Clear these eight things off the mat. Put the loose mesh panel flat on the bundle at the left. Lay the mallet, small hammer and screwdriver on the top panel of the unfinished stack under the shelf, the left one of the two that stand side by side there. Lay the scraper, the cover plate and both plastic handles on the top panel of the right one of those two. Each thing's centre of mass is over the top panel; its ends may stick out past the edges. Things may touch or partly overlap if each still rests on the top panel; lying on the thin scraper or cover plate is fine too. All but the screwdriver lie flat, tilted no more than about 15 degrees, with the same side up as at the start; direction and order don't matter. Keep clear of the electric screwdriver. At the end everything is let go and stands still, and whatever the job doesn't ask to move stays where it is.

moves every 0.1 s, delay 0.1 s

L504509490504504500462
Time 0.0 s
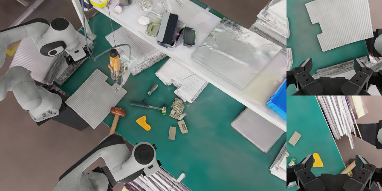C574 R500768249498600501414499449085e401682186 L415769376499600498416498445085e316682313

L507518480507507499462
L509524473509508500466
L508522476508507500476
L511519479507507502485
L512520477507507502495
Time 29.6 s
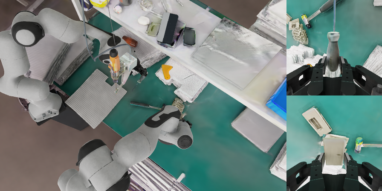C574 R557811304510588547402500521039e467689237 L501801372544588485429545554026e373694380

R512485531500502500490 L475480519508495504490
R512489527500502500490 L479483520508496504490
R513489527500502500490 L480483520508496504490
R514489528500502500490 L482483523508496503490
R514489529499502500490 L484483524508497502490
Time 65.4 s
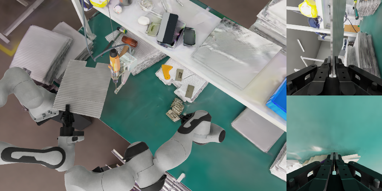C574 R563838308453575546430500429002e501726235 L398780318491491599509599510007e310715272

R490500490500506500499 L502498531499485499493
R490502491500506500499 L501499531499486499493
R493490495500508500499 L500500532499486500493e520510485
R497479499501512500499 L498500533499486500493e522511485
R495472502501515500540 L496501532500485500493
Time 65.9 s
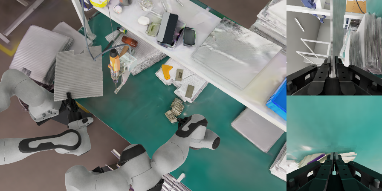C574 R559833305460576552420500440002e497715232 L396779335464493593506599511007e323716266

R492476501500516500540 L494501531500485500493
R489487500500516499540 L492501530500485501493
R489491501500516499540 L490501530500486501493
R489493500500516500540 L486502529500486501493
R489493500501516500533 L485502528500486502493
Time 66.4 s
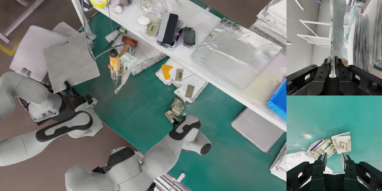C574 R554825305477576561406499465040e487701229 L390779351439492579501599511007e339720260

R490493500501517500524 L483501527501486502493e530514492
R489494499500517499515 L482502525501486502493e531516492
R494496500500509499506 L479503524501487503493
R499498501 L478504523501487503493
R505500501 L477505522500487502493
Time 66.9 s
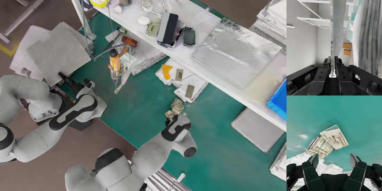C574 R550822306490576564401501485064e481695228 L379779364421488560493599512007e355724258

R504502499 L477506522499487501493
L476509520499488500493
L475510518499488500493
L476515516498489499493
L480517515498491498493e529514505
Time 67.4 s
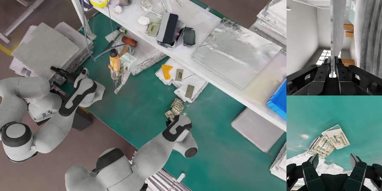C574 R551823305490576565401500485064e481695228 L365783373409489539491599507007e371727261

L488512510499495499493e518512502
L493512506499498500493
L495515502499498499493
L494516503499498498493
L495512506499498498493
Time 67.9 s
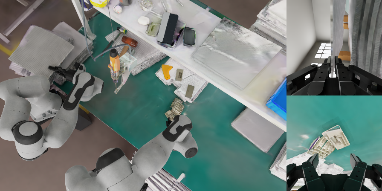C574 R551823305490576565401500485064e481695228 L360790376406493532493600503007e380730263

L497508504
L498507501
L499509501500500499493
L499509501
L500509502
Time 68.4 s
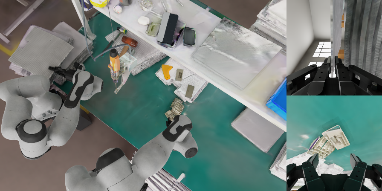C574 R551823305490576565401500485064e481695228 L359794377405495531495600502007e383731264

L500508502500500499493
L501506501
L500502502
L500501501500500500525
L500500501500500500525
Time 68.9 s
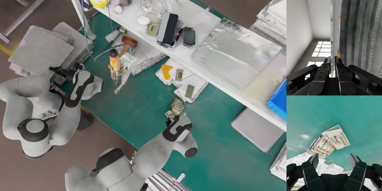C574 R551823305490576565401500485064e481695228 L359796377405496531496600502009e384731264

L500500501500500500523e500506498
L500500501500500500514e500506498
L501500501500500500505
hold
hold
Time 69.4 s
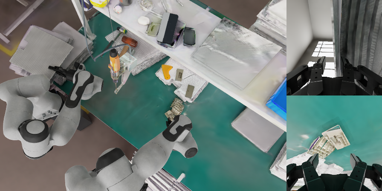C574 R551823305490576565401500485064e482696228 L359796377405496531496600502032e384732264

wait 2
R499501499501493500500 L509500497
R499501499502485501500 L518501494
R500504497502482502500 L527500492
R501506497502483501500 L528497492
R497511500502483500500 L526493493
